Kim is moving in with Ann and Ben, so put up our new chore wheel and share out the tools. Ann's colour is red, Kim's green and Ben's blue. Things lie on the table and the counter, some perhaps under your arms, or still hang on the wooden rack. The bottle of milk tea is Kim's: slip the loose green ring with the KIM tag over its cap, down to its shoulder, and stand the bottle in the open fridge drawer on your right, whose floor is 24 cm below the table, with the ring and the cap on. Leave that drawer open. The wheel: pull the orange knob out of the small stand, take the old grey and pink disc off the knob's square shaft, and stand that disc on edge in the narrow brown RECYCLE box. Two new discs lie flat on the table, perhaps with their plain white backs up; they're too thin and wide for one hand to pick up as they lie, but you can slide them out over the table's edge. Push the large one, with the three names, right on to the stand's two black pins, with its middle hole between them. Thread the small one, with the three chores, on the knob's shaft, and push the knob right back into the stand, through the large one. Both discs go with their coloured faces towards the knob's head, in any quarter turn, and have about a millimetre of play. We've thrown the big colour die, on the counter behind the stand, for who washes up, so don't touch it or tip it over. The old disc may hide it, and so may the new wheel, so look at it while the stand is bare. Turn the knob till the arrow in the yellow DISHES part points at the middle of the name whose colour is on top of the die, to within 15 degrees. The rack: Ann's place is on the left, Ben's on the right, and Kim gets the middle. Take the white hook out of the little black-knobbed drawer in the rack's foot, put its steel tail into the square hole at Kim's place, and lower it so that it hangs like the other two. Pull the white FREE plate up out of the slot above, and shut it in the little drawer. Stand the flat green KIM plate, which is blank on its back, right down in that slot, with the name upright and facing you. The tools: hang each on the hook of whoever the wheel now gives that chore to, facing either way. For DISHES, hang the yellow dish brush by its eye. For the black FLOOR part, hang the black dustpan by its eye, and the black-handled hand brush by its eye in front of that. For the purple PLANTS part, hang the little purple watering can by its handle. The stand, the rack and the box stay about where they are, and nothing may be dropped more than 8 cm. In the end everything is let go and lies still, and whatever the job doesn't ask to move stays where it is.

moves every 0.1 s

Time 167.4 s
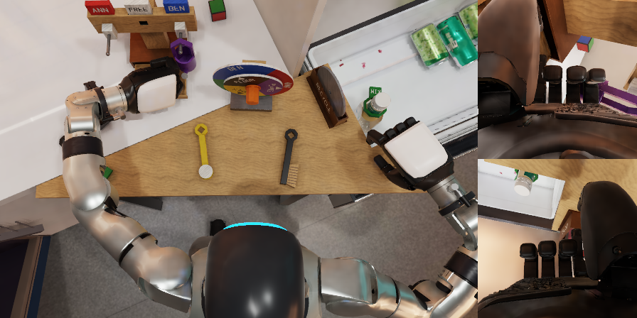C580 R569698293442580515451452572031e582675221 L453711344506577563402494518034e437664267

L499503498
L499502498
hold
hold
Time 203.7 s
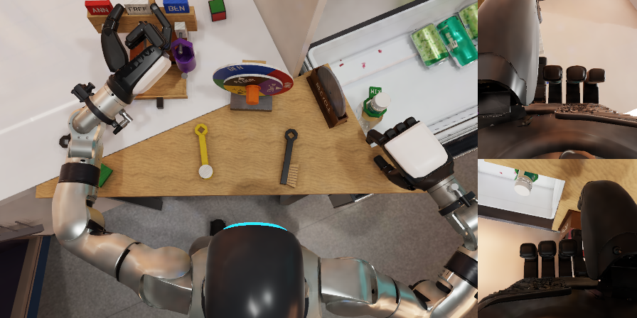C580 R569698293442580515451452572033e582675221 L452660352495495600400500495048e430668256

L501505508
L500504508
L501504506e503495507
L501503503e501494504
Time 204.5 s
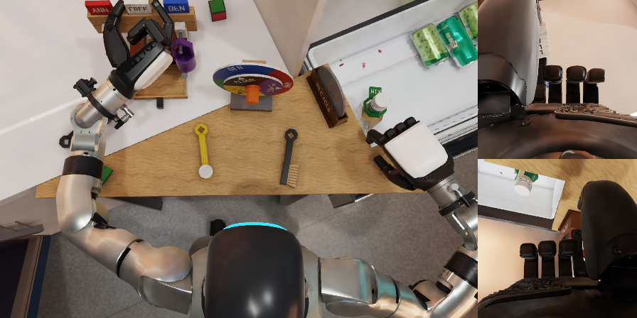C580 R569698293442580515451452572033e582675221 L452661354495496600400500495048e431668259

hold
hold
hold
L500501500500500500476
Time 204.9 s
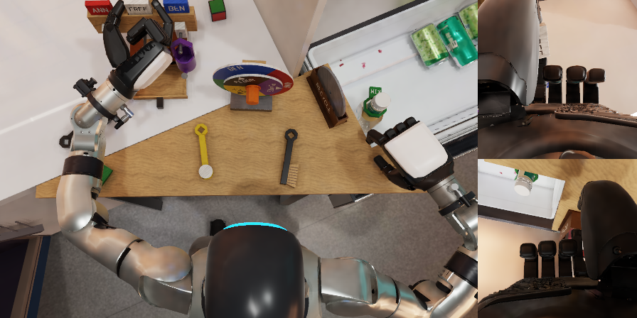C580 R569698293442580515451452572033e582675221 L452661354495496600400501495046e431668259

L500500500500500500476
L500500500500500500488
L501500500500500500490
L500500500500500500490
L500501500500500500490
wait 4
L500497500
L501494500
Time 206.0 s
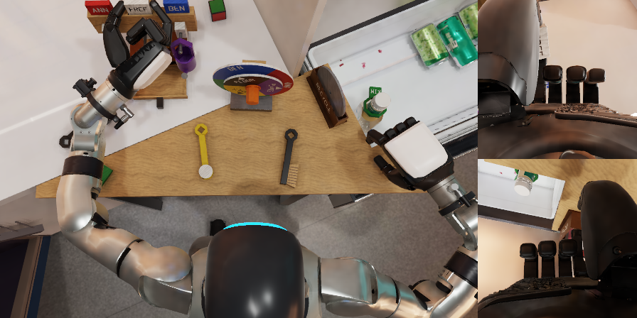C580 R569698293442580515451452572033e582675221 L452661354495496600400501495043e431668259

L501492500
L500489500
L500490500
L500492500
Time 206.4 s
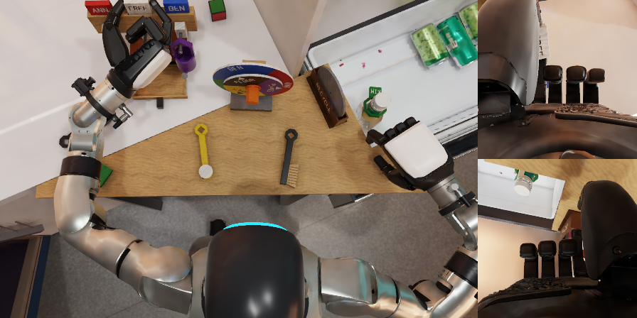C580 R569698293442580515451452572033e582675221 L452660354495497600400500495043e431667258

L500492500
L500493500
L500493500
L500493500
L500495500
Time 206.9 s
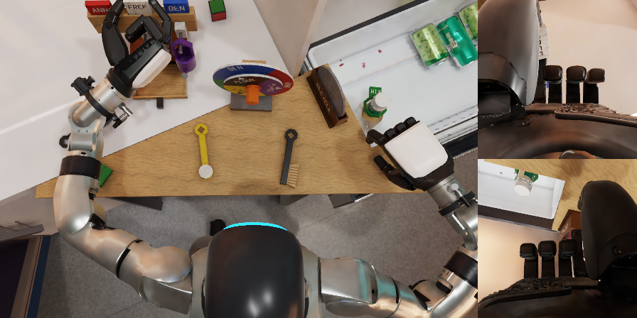C580 R569698293442580515451452572033e582675221 L452659354495496600400500495043e431666258

L500497500
L500498500
hold
hold
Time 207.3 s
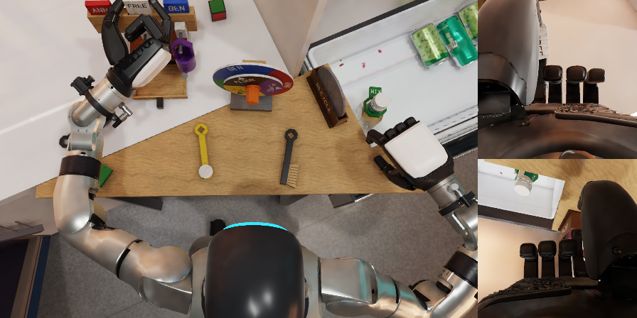C580 R569698293442580515451452572033e582675221 L452658354495496600400501495043e431666258

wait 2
L500492500
L501485500499500500490
L501488500
L501496500
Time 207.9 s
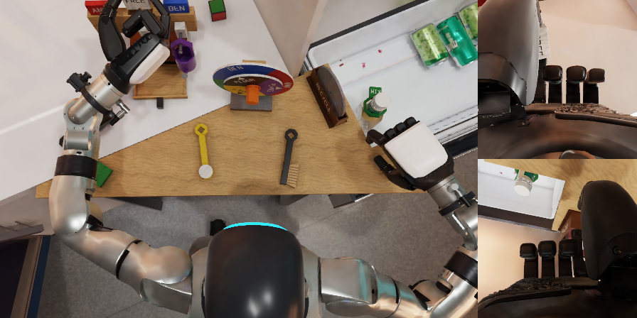C580 R569698293442580515451452572033e582675221 L452654354495496600400500495043e430664258

L501499500495501499490
L501495499492501499490
L502494499489502498490
L504496498488502498490
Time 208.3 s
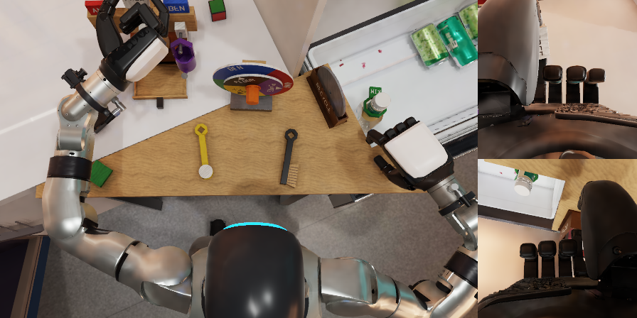C580 R569698293442580515451452572033e582675221 L452651354496504600400501496043e429660257

L504499497488503498490
L504500496488503499490
L504501495488503499490
L504502494487503499490
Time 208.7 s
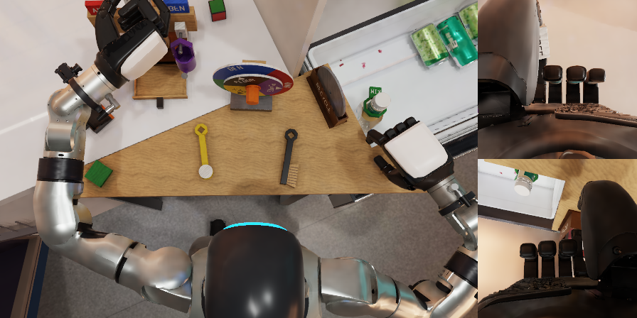C580 R569698293442580515451452572033e582675221 L454650353499517598400502499043e429655255

L505504491486504500490
L507505489484506500490
L507510485482507501490
L507515482480508502490
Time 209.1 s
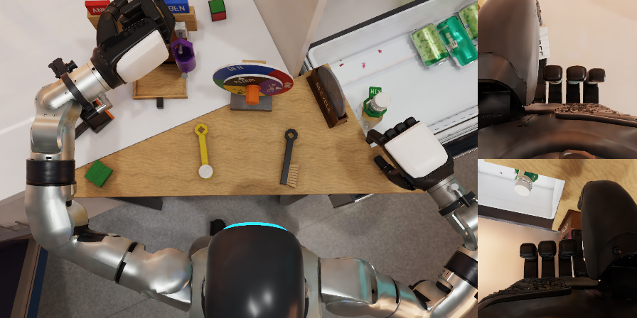C580 R569698293442580515451452572033e582675221 L457649348507533594400502506043e429651255

L505522478478509503490
L504527475478510505490
L501535473477509507490
L501539472478509508490
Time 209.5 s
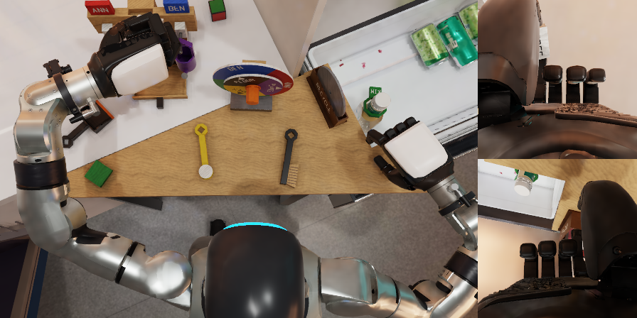C580 R569698293442580515451452572033e582675221 L460654339516553583402501519043e430647255

L497543473480508508490
L495545474481508508490
L494539479485506507490
L493541484487504507490
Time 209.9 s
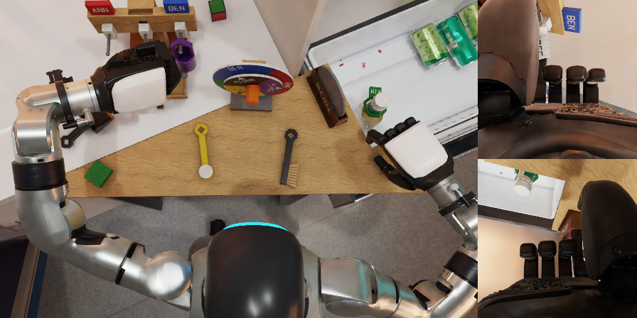C580 R569698293442580515451452572033e582675221 L460665331519568571404498528043e430647254

L491544487488502506490
L490548488488501506490e499501498
L489548496490498505490e500502500
L489550502490495503490
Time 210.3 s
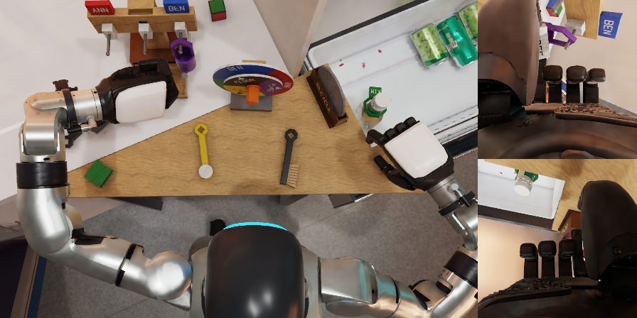C580 R569698293442580515451452572033e582675221 L457679328514577563404495528043e429647254

L491547506492494502490
L491542511494492501490
L492536514495491500490
L494526512497493500490
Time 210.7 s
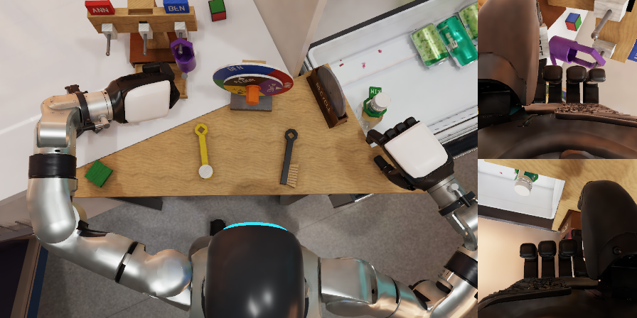C580 R569698293442580515451452572033e582675221 L455692332509581559402495520043e430651256

L494522512497493499490
L494521511498493499490
L496522512498493499490
L496515507498495500490
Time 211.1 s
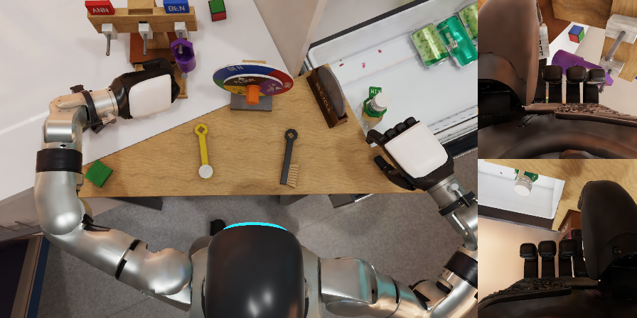C580 R569698293442580515451452572033e582675221 L453697336505581558401497513043e431653258

L498513507498496500490
L497513506498496499490
L498513506498496499490
L497512505499496499490
